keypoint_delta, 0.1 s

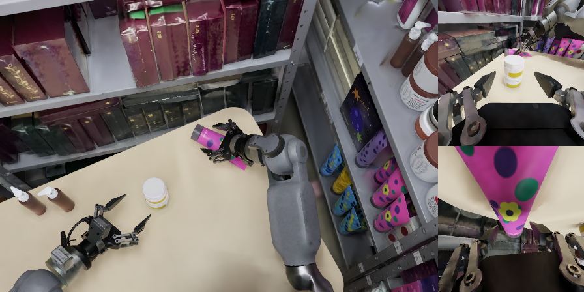R -30 1148 520, -62 64 44, -44 18 -88, 72. L -208 1081 301, 61 29 74, 77 0 -64, 84. Camera 1181, 0 92 40, 100 0 0

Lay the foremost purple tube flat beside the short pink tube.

R510474495507499508502505501 L500500500503500497497500503
